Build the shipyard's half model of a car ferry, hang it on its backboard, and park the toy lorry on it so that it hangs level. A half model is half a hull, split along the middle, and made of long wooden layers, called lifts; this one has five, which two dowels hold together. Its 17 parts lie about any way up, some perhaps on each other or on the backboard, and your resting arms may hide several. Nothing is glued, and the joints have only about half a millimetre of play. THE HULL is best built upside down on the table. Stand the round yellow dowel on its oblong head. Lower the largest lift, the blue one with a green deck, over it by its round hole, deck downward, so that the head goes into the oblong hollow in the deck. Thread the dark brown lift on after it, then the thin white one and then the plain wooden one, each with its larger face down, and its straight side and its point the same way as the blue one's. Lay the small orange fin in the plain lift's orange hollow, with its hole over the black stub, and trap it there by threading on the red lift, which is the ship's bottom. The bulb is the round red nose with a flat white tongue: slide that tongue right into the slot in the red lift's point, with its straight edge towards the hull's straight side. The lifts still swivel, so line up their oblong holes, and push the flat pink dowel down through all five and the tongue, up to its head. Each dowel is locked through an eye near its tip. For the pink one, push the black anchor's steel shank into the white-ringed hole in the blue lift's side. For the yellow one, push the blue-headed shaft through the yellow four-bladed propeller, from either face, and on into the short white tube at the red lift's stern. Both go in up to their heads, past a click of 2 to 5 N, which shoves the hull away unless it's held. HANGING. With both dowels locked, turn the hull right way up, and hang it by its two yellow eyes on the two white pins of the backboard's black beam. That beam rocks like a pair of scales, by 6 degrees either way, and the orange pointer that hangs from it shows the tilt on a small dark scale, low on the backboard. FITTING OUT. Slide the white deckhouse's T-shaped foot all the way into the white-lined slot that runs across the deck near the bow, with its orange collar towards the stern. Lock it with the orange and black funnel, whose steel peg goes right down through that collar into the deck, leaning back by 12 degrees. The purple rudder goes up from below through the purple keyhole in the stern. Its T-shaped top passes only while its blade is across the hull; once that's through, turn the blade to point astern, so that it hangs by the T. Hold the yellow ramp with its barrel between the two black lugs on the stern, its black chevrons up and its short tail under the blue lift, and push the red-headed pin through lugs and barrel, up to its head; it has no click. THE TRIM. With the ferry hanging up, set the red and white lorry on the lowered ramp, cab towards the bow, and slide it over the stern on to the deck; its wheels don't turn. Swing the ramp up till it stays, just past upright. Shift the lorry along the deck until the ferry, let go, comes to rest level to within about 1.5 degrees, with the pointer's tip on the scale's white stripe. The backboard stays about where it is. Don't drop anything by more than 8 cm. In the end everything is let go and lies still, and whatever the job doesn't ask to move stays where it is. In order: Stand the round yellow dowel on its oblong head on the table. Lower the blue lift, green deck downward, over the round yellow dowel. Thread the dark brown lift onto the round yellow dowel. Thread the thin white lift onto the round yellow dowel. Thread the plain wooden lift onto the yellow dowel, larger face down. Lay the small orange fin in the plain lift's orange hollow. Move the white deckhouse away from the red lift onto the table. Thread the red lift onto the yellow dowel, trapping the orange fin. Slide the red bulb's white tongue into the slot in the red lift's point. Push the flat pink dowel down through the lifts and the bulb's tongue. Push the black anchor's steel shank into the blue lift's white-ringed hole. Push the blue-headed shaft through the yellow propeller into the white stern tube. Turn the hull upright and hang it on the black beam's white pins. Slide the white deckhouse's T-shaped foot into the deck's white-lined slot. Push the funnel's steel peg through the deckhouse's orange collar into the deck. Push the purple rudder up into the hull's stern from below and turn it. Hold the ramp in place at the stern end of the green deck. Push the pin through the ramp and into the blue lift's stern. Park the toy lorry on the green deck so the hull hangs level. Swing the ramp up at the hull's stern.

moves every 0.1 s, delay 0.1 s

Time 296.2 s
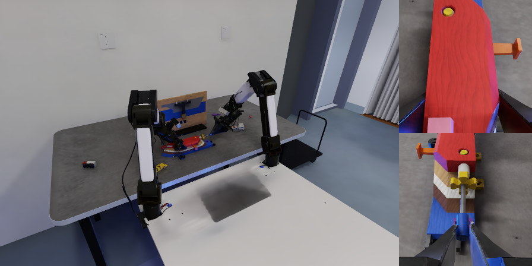C530 R519652515427552456450502586011 L484655491561571535548502413054

R491500494
R492500494
R492500495
R491500495
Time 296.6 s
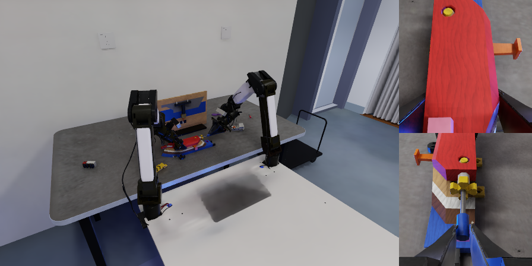C530 R516652513427552456450502586011 L484655491561571535548502412054

R491500494
R491500494
R492500495
R495500497
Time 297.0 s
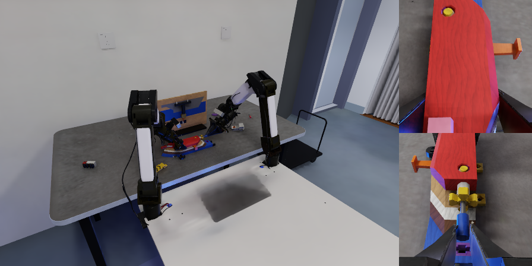C530 R513652511427552456450502586011 L484655491561571535548502412054

R495501497
R494501496
R495500497
R495500497
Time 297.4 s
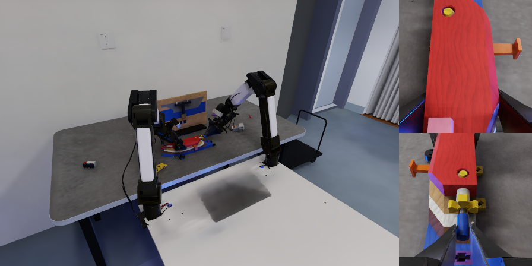C530 R511652510426552456450503587011 L484655491561571535549502413054

R495500496
R495500496
R496500497
R496500497
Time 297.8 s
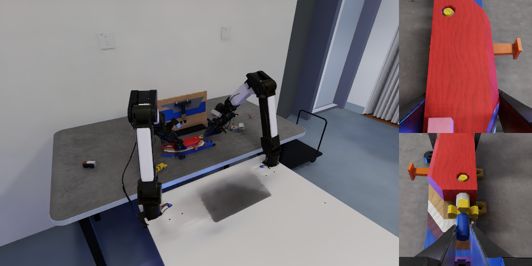C530 R510652510427552456450503587011 L484655491561571535549502413054

R496500497
R497500497
R497500497
R497500497
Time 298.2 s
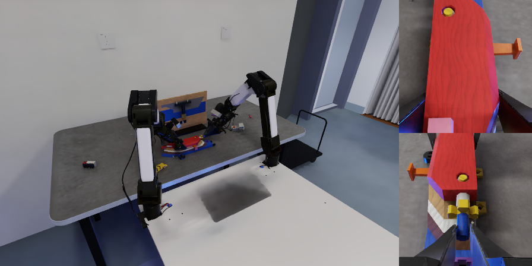C530 R510652510426552457451503587011 L484655491561571535549502413054

R497500497
R497500497
R497500497
R497500497
R497500497
R497500497
R497500497
R497500497
R497500497500499501514
R497500497499499501513
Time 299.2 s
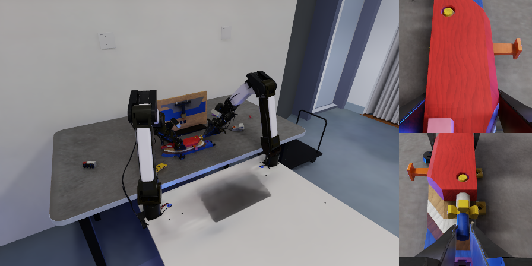C530 R510653509427552456450503587015 L484655491561571535549502413054

R499499499499500501508
R501500502
R501500502
hold
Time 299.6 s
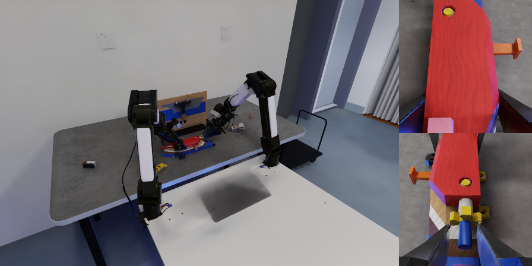C530 R509653508427551456450503586023 L484655491561571535549502413054

hold
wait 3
R509494506
R518488511
R515480502503497494540
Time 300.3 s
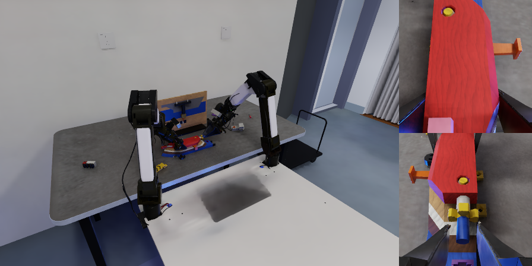C530 R512651511426551456451504587023 L484655491561571535549502413054

R507474490506493489540
R498473481510492484540
R496476476511493482521
R498486483508496487509
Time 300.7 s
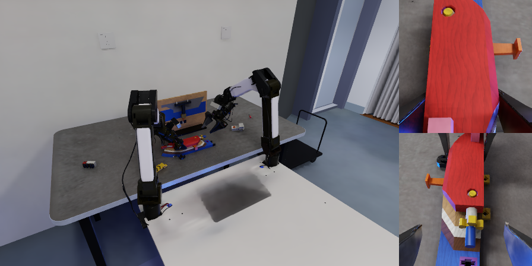C530 R511640506439566456443502582077 L484655491561571535548502413054

R501483483509498487500 L501489500
R501476479513498485500 L501477500499500499490
R502463473517498486500 L516465501493498495490
R507462473518501486500 L532456503489497490490
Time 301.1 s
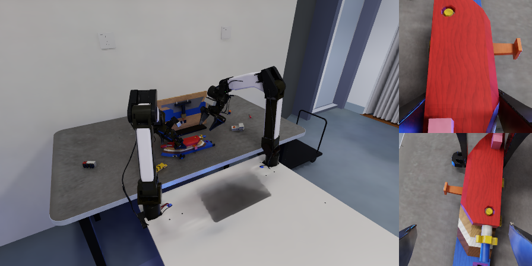C530 R510630497452580465439498579078 L484652490559574532550498413054

R514461475519503488500 L544454500486496485490
R518459476520504490500 L546457496484496484490
R523464480521506493500 L545460492482496484490
R526470483522508495500 L545460490482496485490
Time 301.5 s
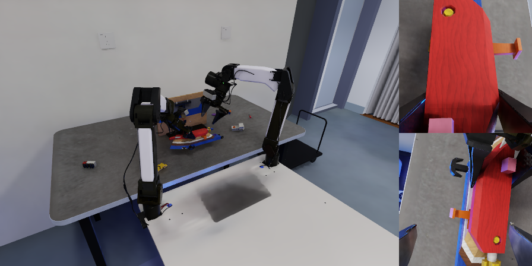C530 R515614486461591487439485578078 L499640490565573521554475420054

R525480490521509497500 L542460489483496486490
R522487495519509498500 L539461488484496487490
R517493499515508499500 L530467490488497489490
R514497501515507501500 L529468488488498490490
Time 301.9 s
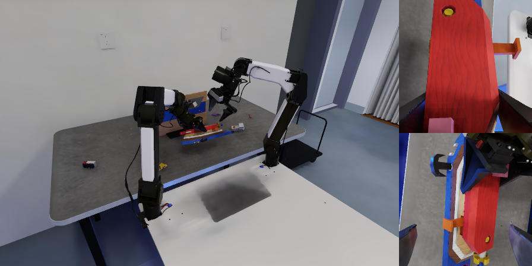C530 R523609481464593511444469577078 L511630486570571510556455430054

R512500502516507503500 L530467487487498491490
R510499503515507504500 L530467486488499490490
R507504503517508506500 L520474491493500491490
R507508503518508508500 L511482496497500492490
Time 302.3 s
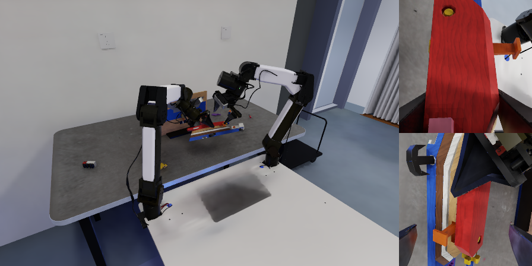C530 R528611480463588530449454573078 L519624481572569502556443440054

R504505505514507507500 L506486500500500494490
R501501505512506509500 L506486500501501494490
R501502503512505510500 L506486500502501494490
R502501503511504510500 L506486500502501494490
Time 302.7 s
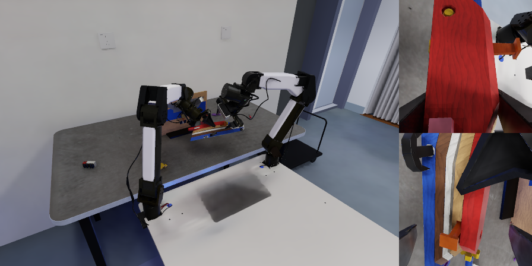C530 R530616480460580545455440566078 L519624481573569501556442441054

R501499504509504509500 L506487501502501494490
R500498504509504510500 L504490501501501496490
R501498503509503511500 L502495501
R501498503510503512500
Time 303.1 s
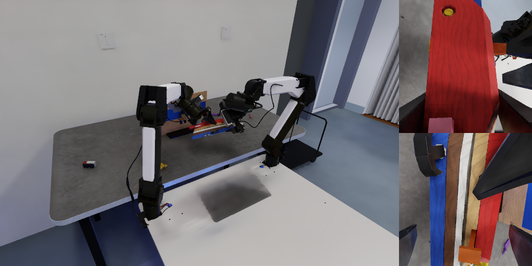C530 R531618479455571554461430560078 L520621482576565502553440440054

R501497503509503512500
R499495503505503509500
R498493503502502506500
R498493503502502504500
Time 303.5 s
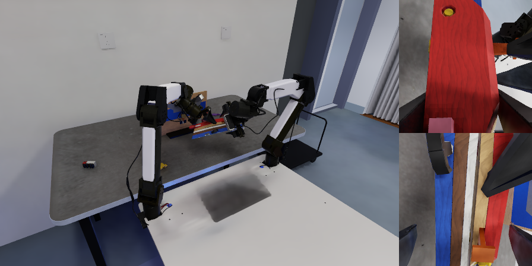C530 R532619479450564558467424556078 L520621482576565502553440440054

R499493503502501504500
R499493503502501504500
R499494503502501503500
R499496502
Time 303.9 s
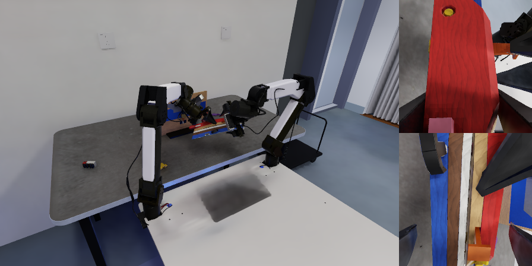C530 R532618480450563559469423555078 L520621482576565502553440440054

R499497501
R499498501
hold
hold
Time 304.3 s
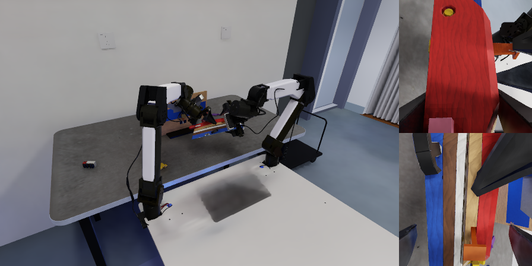C530 R531618480449562560470422555078 L520621482576565502553440440054

hold
hold
R496505505501500502500
R492509508502501504500
R490510508503500505500
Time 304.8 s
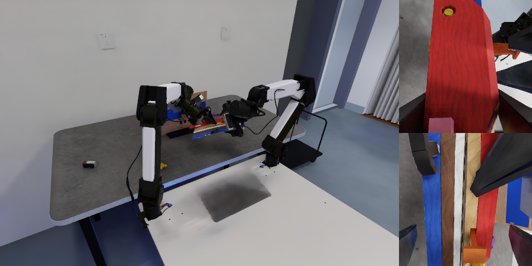C530 R530619482448560561473421554078 L520621482576565502553440440054

R492507505502499504500
R493505504
R494505504
R494505504
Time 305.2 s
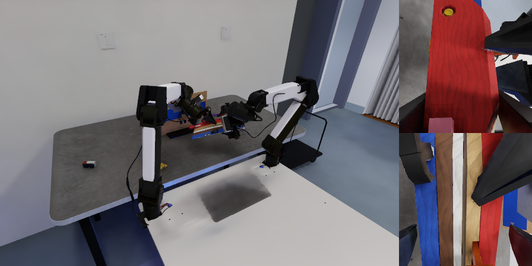C530 R528621484446556563476418552078 L520621482576565502553440440054

R495506503
R495506502
R494507502
R495505500
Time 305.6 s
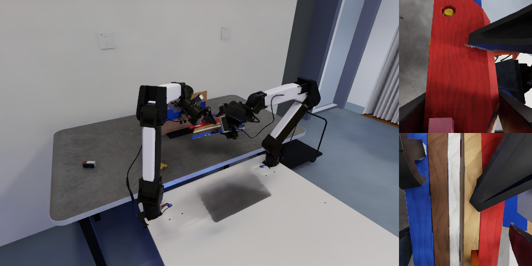C530 R526623486446556563476418552078 L520621482576565502553440440054

R497504498
R499503498
R499503498499499499460
R499503498499499499460
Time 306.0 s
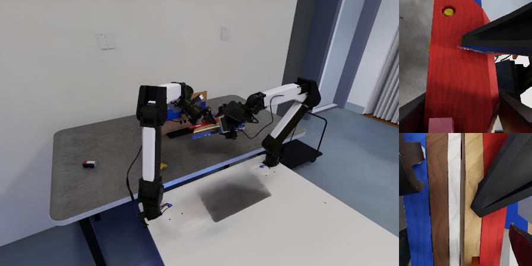C530 R526624486446557562475419553064 L520620482576565502553440440054

R499501499499500500460
R499500499499500500460
R499501499499500500460
R499501499499500500460
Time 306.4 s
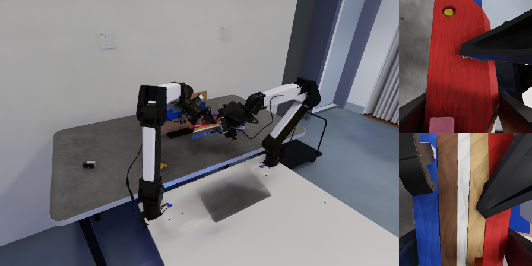C530 R526624486446557562475419553062 L520621482576565502553440440054

hold
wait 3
L501500499501500500514
L501500499501500500513
L501499500501501500511
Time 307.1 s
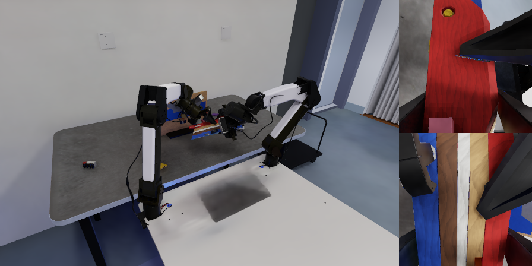C530 R526625486447559561474420554062 L520620481577564502552439440065

R500497502 L498503501
R500497502 L498503501
R500497502 L497503500
R500497502 L497504500
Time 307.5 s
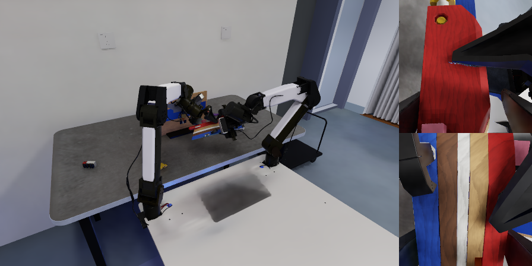C530 R526625486447559561474420554062 L521619482577564502551440439067

R500497502 L497504500
R500497502 L497504500
R500498501 L497503500
R500498501 L498503500
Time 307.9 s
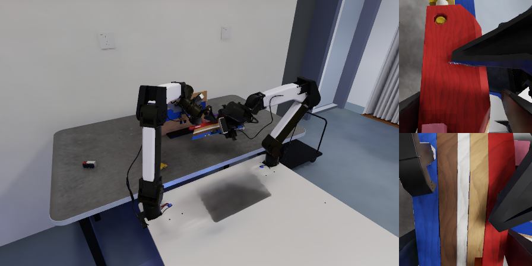C530 R526625486446559561473420554062 L521619481577564502551440438067

R500498501 L498503500
R500498502 L498503500
R500498502 L498503500
R500498501 L498503501
R500498501 L498502502
L499502501
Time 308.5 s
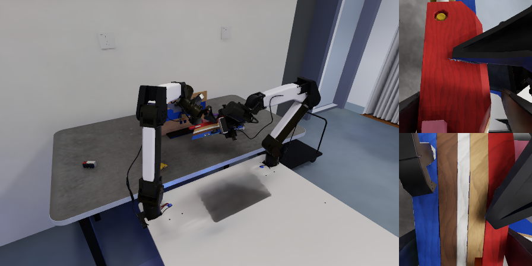C530 R526624486447558562474420553062 L520620481576564501552440439067

hold
hold
hold
L491493501
L483486500
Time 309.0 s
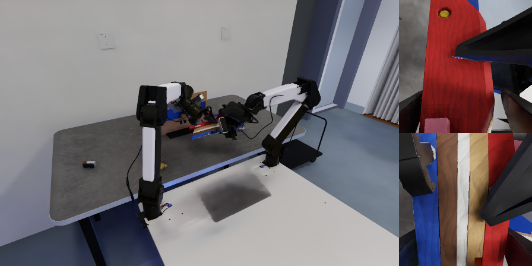C530 R526624486447558562474419553062 L520620481576565501552440439067

L475481502502499500522
L473481502503498499522
L471486508508496498512
L470490514513493498500
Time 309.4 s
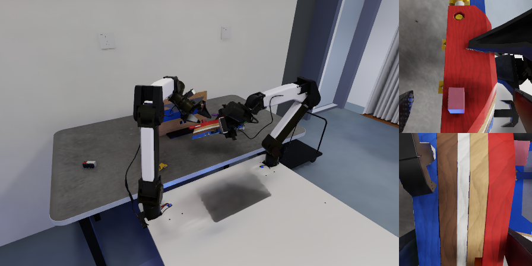C530 R526624486447558562474419553062 L508614484575565509556443439088

L480494512511495499500
L481494514513494500500
L476497516515492500500
L470495519518489501500
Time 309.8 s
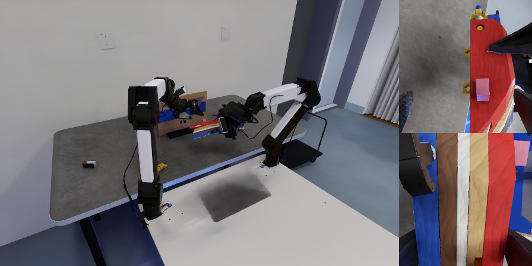C530 R526624486447558562474419553062 L499612488574562526561453437088

L470494519518488501500
L471493516518488501500
L470492514518488501500
R494500502497504506490 L469490511519489501500
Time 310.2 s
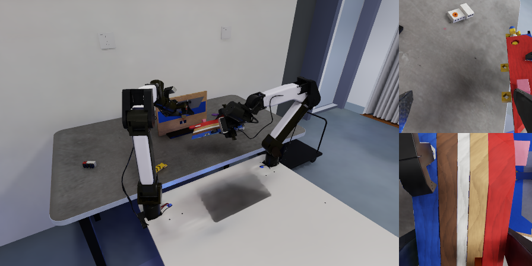C530 R526624486447558562474419553062 L487611493567555550572468439088

R489499503493509511490 L469489509519489501500
R485498504490512515490 L469488506519489502500
R485498504489512516490 L470487504519488502500
R484497505489512517490 L470487501518488502500
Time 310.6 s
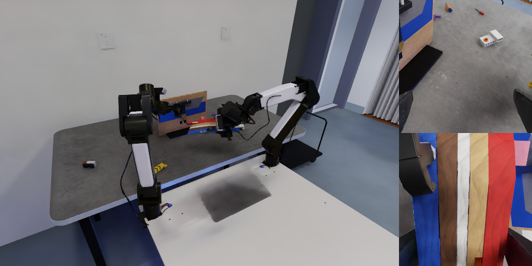C530 R522624488446556563494422563062 L475608494557542571582483445088

R484498504489511517490 L470486498518489503500
R483498504488511517490 L471484495519489503500
R483498504488510517490 L472484492519489503500
R483498504488510518490 L483487496513493502500
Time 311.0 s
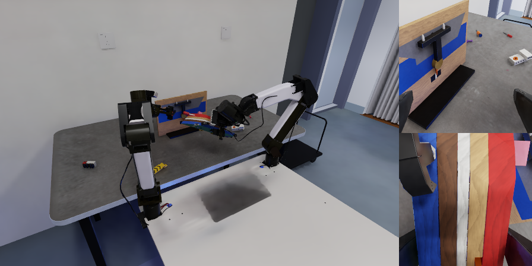C530 R516623490446553565519432571062 L464605492544527586589497455088

R483498504488510518490 L494491500506497501500
R483498505488509518490 L499496501
R484498505488509518490
R483498505487509518490
